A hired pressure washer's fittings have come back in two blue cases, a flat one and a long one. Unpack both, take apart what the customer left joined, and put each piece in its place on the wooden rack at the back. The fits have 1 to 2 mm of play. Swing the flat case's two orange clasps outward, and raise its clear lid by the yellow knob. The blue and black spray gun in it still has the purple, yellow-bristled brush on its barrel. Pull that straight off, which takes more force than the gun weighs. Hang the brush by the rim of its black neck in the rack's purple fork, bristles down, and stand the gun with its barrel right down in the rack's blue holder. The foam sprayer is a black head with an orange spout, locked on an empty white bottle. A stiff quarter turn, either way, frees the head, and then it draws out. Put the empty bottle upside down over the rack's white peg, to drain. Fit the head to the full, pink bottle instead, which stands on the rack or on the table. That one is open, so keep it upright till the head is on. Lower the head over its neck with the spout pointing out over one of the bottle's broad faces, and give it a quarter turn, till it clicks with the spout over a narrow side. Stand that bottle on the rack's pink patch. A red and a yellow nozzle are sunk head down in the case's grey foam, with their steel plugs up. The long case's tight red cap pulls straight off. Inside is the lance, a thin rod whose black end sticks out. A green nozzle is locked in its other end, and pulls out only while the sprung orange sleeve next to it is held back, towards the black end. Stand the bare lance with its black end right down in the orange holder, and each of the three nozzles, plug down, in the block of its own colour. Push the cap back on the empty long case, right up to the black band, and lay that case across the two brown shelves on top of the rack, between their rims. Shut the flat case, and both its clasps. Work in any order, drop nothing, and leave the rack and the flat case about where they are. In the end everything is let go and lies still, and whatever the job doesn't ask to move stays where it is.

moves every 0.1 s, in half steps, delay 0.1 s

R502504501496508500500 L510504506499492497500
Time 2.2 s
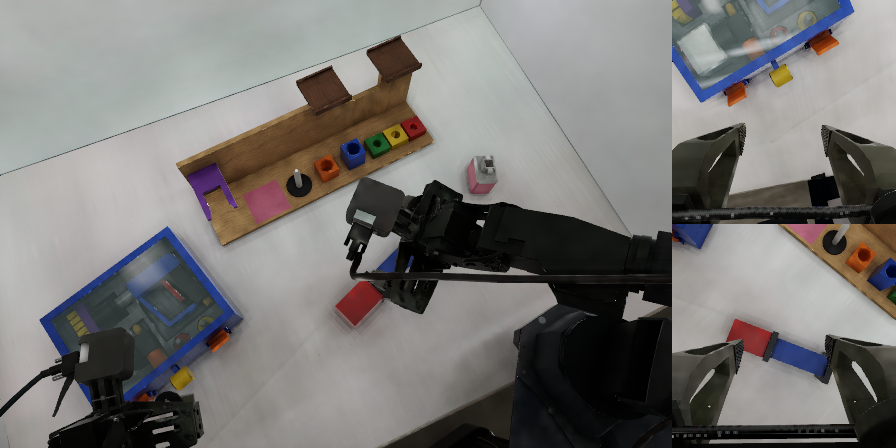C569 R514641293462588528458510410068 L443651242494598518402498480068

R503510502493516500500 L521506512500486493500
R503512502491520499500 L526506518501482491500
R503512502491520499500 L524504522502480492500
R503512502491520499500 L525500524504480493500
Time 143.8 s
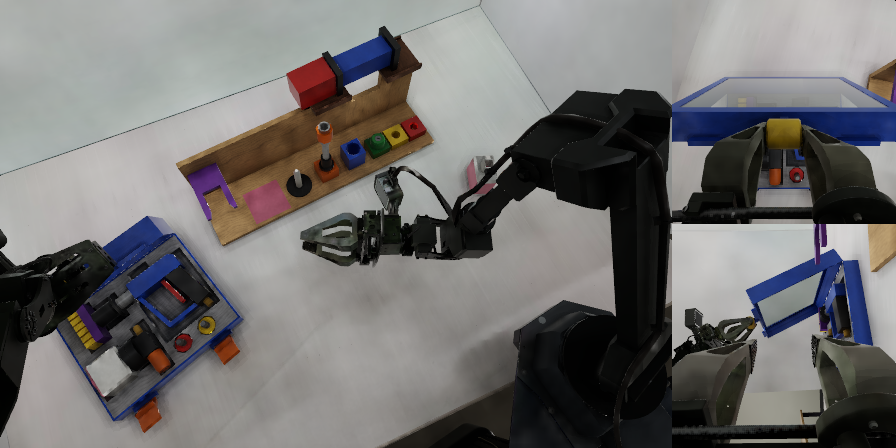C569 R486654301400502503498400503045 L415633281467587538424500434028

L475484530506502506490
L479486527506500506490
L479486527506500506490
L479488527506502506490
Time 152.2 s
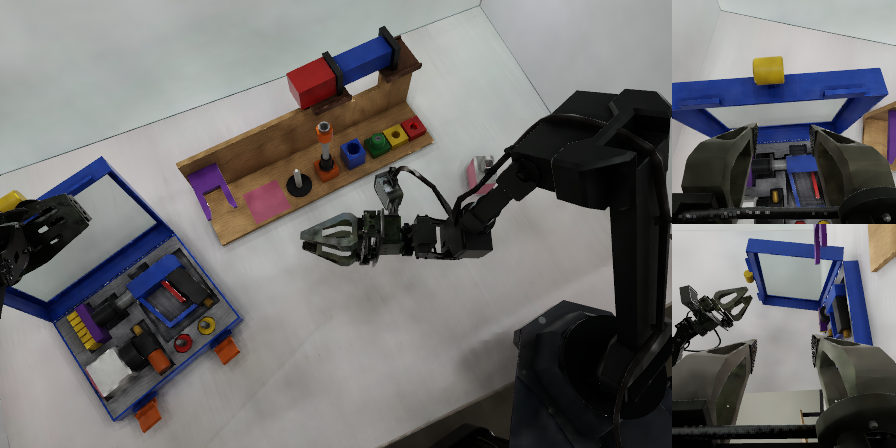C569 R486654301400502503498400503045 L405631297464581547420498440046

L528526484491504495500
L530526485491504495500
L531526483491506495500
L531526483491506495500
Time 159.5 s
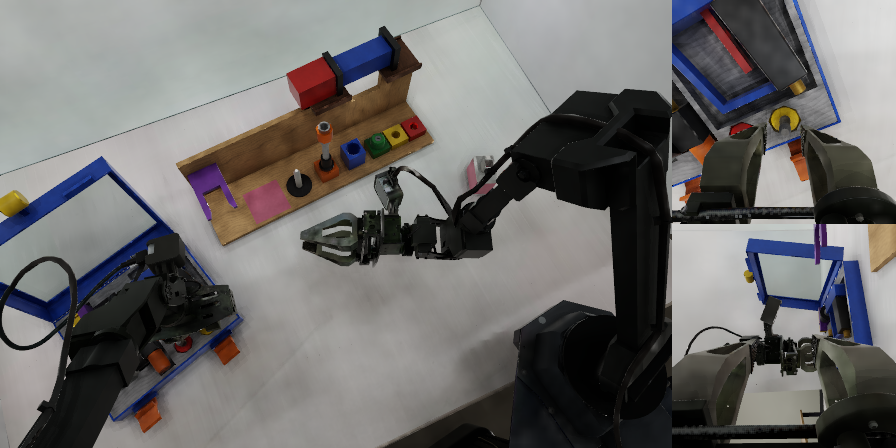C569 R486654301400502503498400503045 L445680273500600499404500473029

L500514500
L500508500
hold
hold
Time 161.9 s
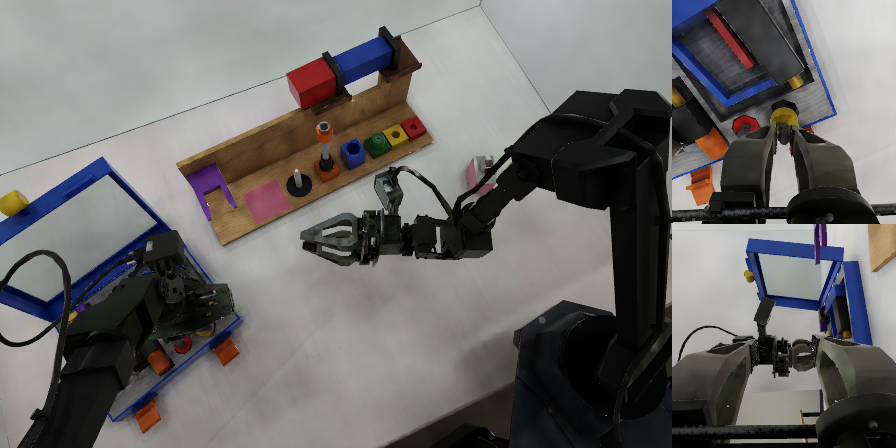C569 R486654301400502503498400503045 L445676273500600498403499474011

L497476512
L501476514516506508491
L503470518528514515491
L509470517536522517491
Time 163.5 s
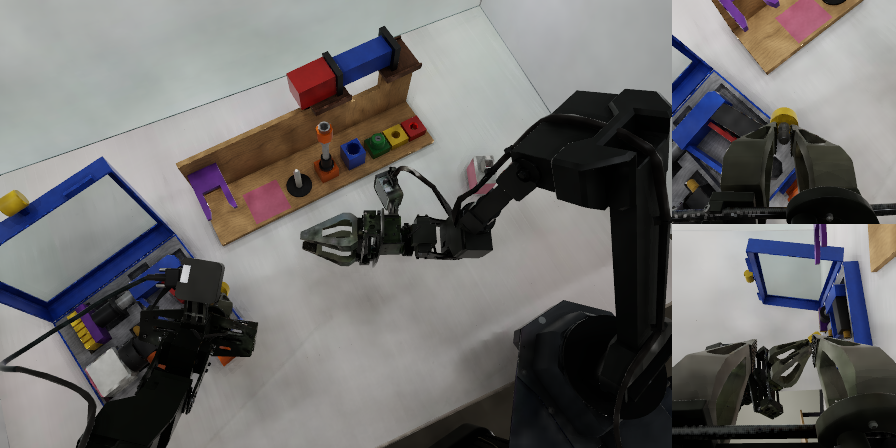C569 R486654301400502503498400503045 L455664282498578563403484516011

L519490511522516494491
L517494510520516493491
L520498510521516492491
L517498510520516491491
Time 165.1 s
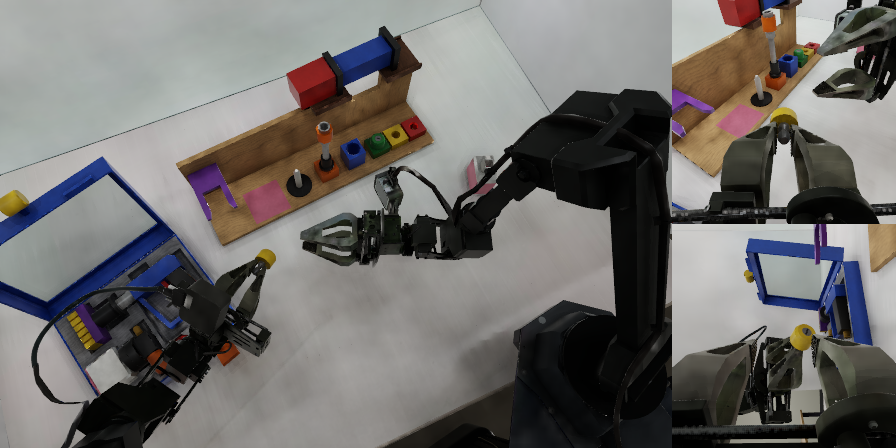C569 R486654301400502503498400503045 L471658292545534582414494550011

L506492513514510485491
L504492512513508487491
L501494510509506489491
L499494509508506491491
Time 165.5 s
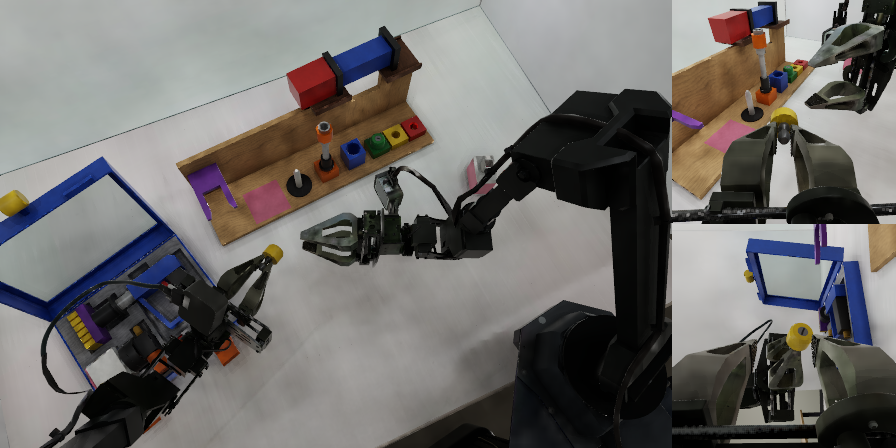C569 R486654301400502503498400503045 L474657293553525581417496555011

L499494509509506489491
L498492511509506489491
L501492510509506489491
L501492510509506489491
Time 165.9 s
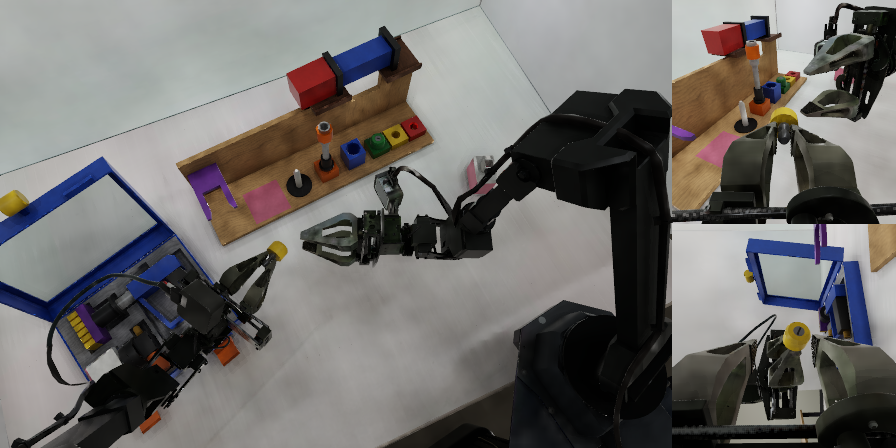C569 R486654301400502503498400503045 L475656294558518580420497559011

L499494509507506488491
L499494509509506489491
L498494508509506489491
L499492509512508488491
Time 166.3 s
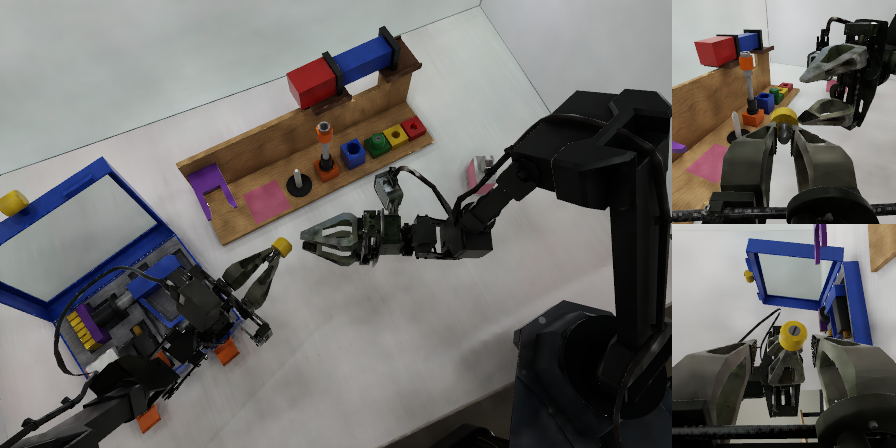C569 R486654301400502503498400503045 L477655295563511577423499563011

L499492509512508488491
L499492509512508488491
L496492507508506491491
L495494504503502495491
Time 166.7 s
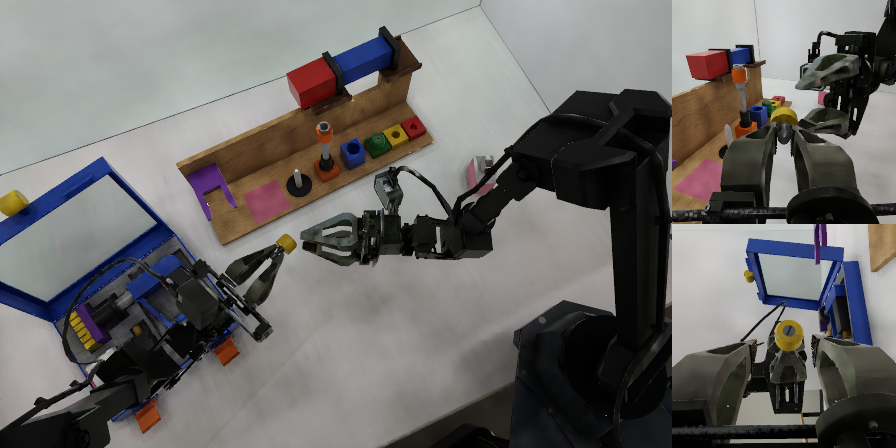C569 R486654301400502503498400503045 L478655296568501573427499568011

L491496504
L492498502
L491498504
L491498504
L492496502
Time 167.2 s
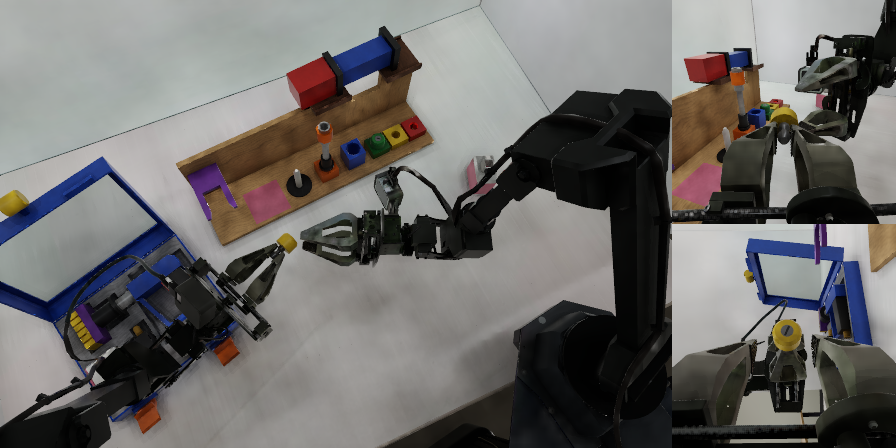C569 R486654301400502503498400503045 L478654296568500573427499568011

L495498501
hold
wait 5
R488500500
R474502496501502498500
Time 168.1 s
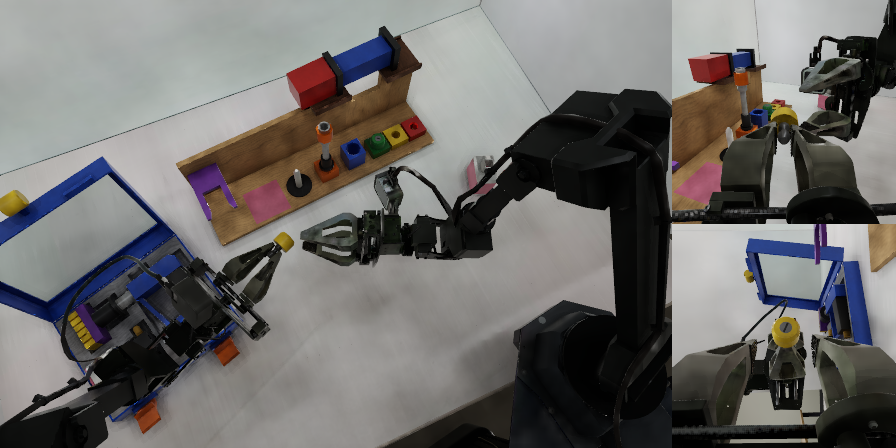C569 R486654301400502503498400503045 L477654297568500573427500568011

R476500497
R475500495
R477498500
R474496501
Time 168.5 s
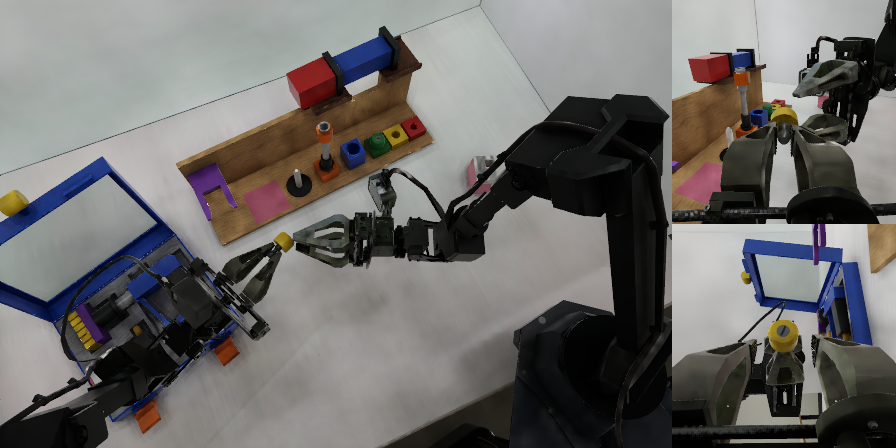C569 R483654301400503504497400503045 L477654297568500573427500568011

R479496499
R482498499
R481498500
R478498498
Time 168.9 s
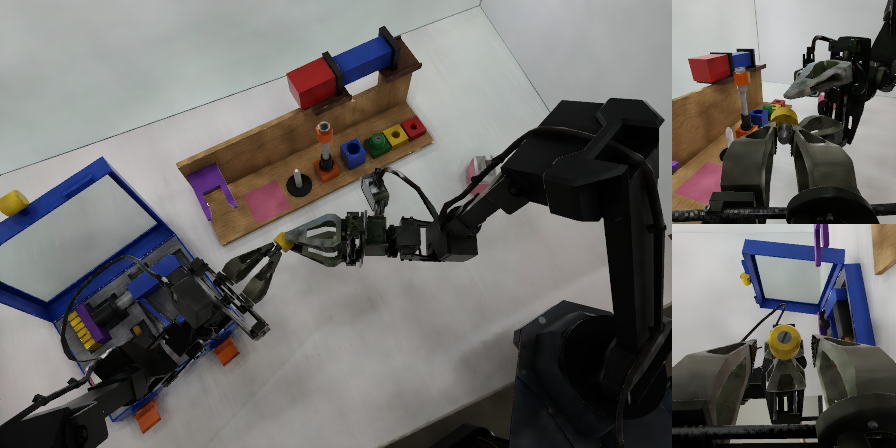C569 R480654301400503505497400502045 L477654297568500573427500568011

R478498498
R483498497
R489500496
R492500498
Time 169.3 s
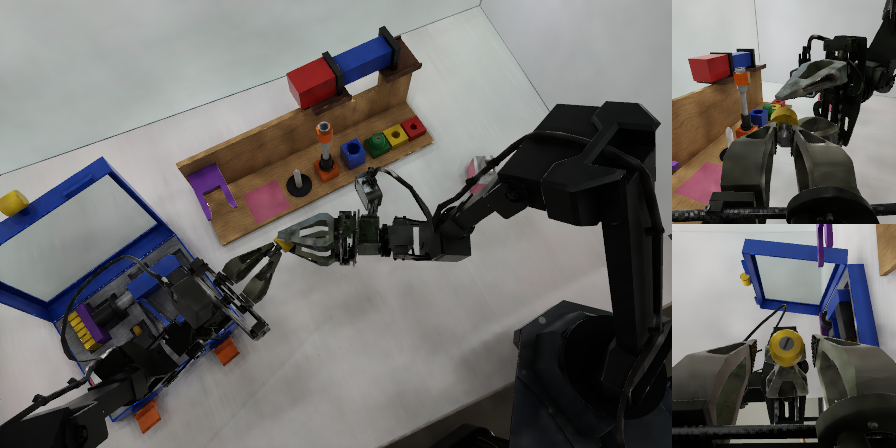C569 R478654302400503505497400502045 L477654297568500573427500568011

R492500498
R494500499
R495500497
R497502498
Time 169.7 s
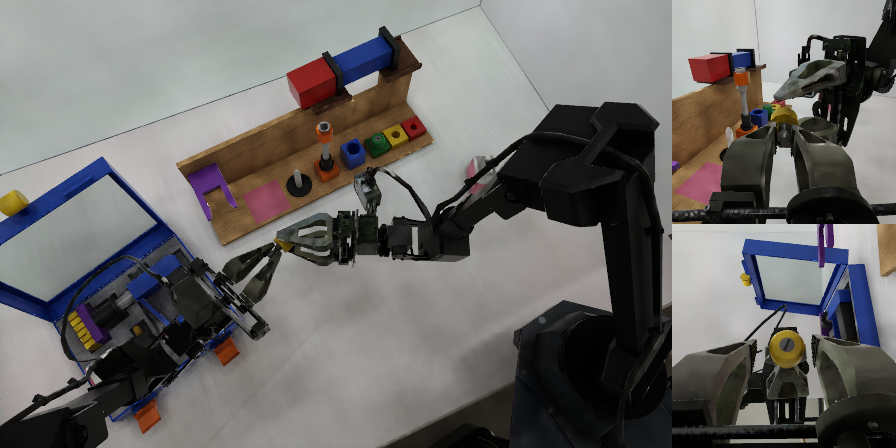C569 R477654301400503505497400502045 L477654297568500573427500568011

hold
hold
hold
hold
R499498497500500500460
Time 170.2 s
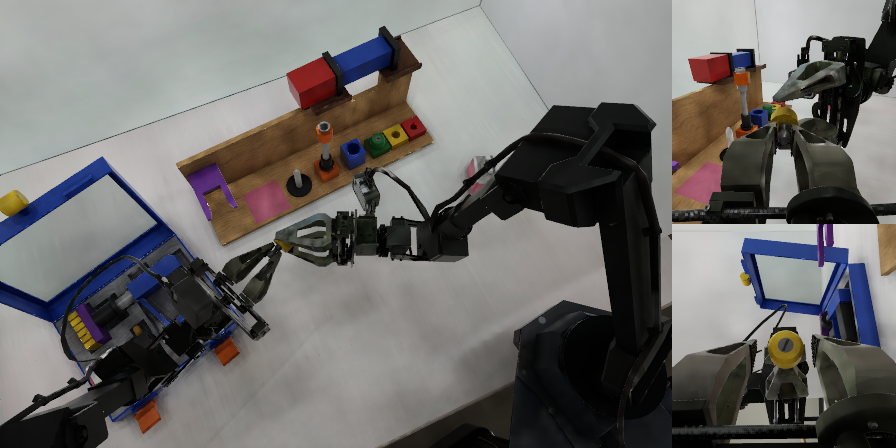C569 R477654301400503504497400502045 L477654297568500573427500568011

R500498500502500501460
R501500498500500500470
R499498497502500501474
R499498497500500500474
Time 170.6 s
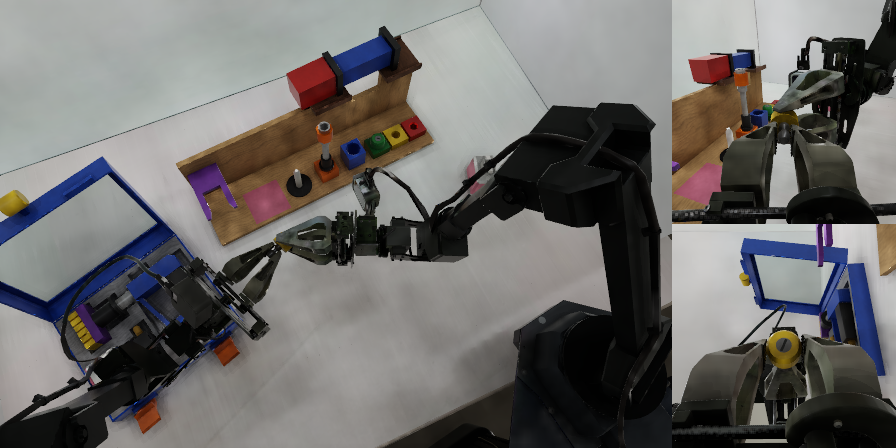C569 R477654301400503504497400503027 L477654297568500573427500568011

R500498500500500500474
L500500500500500500517
L500500500500500500517
L500500500500500500513
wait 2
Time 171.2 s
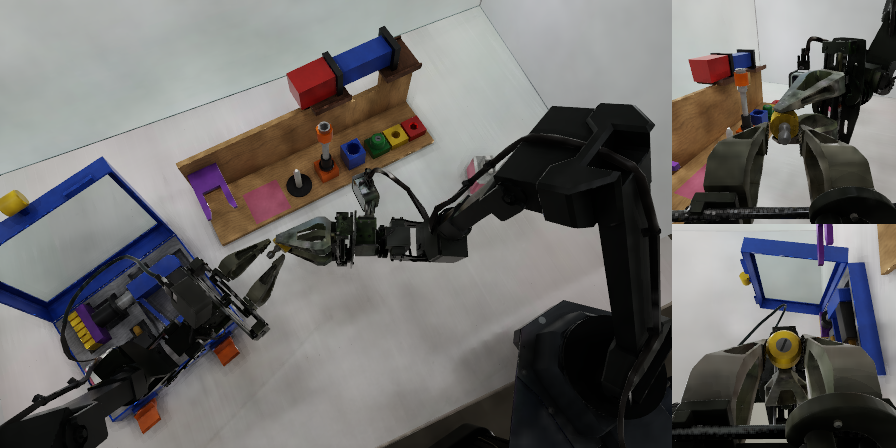C569 R477654301400503504497400503027 L477654297568500573427500568026

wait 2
L493500491
L485500482
L478502475
L474502470
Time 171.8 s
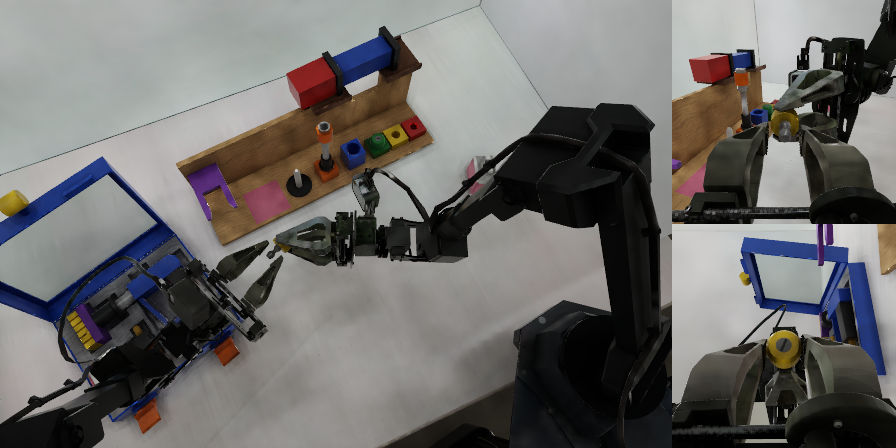C569 R477654301400503504497400503027 L476654296568500573427500568026

R508502510504500498490 L484500476
R517504519510502494490 L495498485
R522506529511504493490 L502498492
R518506525509504493490 L502498492
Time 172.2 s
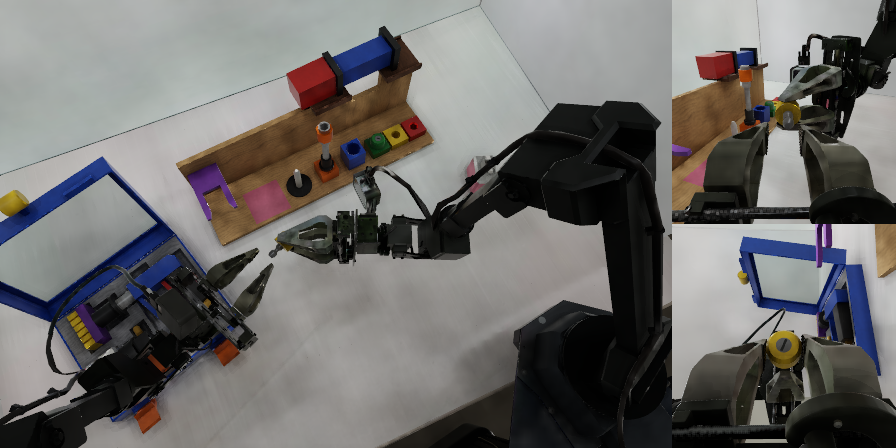C569 R478654303400505504495400500027 L473654293568500574426500568026

R518508520509502493490 L499498490497496505500
R521508520511502493490 L494500490492490509500
R526508523512502491490 L490498494490486513500
R529508526512502491490 L488502493487486513500
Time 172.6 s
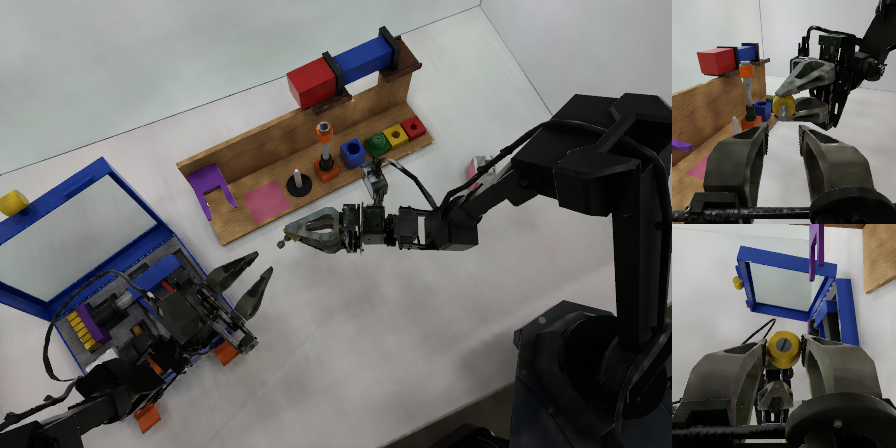C569 R481655306400508505491401494027 L472655292565504576424500565026

R521508520507502492490 L492500493491490511500
R520506517507502492490 L494500494492492509500
R522508518510502492490 L494502494492492509500
R527508521512502491490 L494502494492490509500
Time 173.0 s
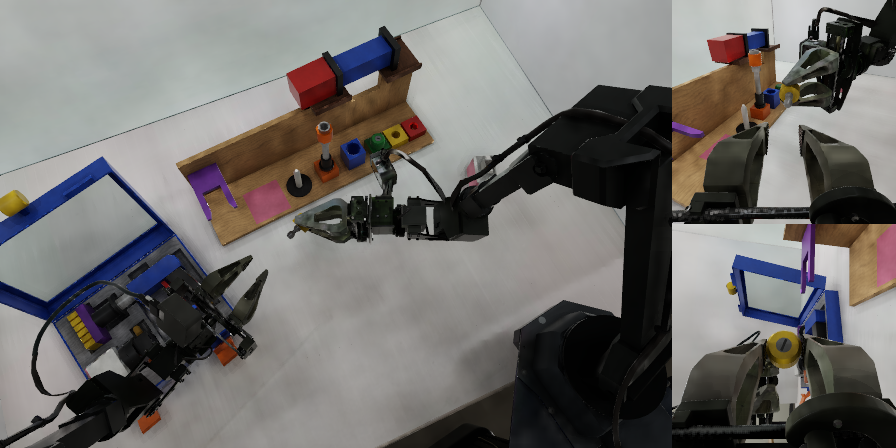C569 R484656310401512507487401489027 L471655291560513579420498560026

R529508526512502491490 L495502492492490509500
R529508526512502491490 L495504492492490509500
R526510523510502492490 L498502492492492509500
R524508522510502492490 L498504492492494509500
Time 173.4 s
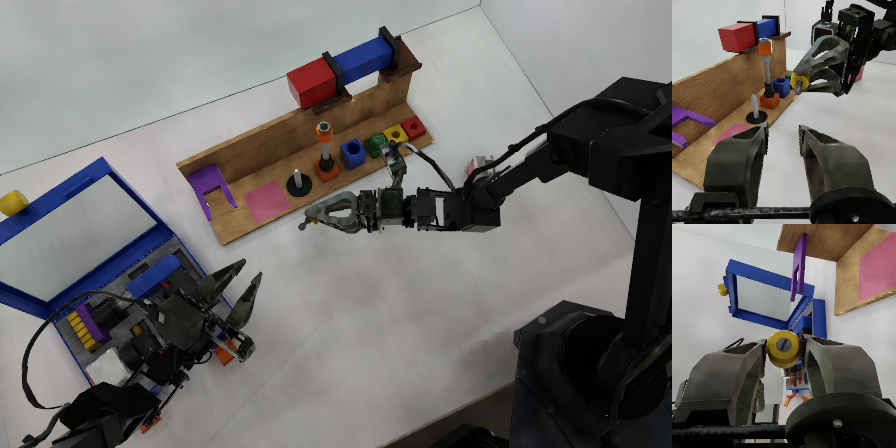C569 R488657314402517509482403482027 L468655290554520582417496555026

R526508523510502492490 L498504492492494509500
R528508524512502491490 L495504492492492509500
R528508524512502491490 L498504492489492510500
R528508524512502491490 L498504492491492511500
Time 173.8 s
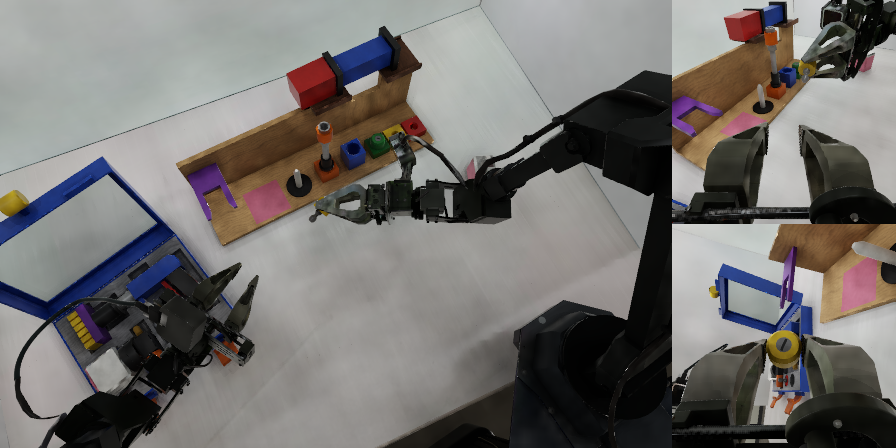C569 R492659318403521511477406476027 L467656288548527583414494551026

R528508524512502491490 L498504492492492509500
R521506520509502493490 L499504495494494506500
R522506518509502493490 L498504492492494505500
R523506521511500493490 L495504492491494507500
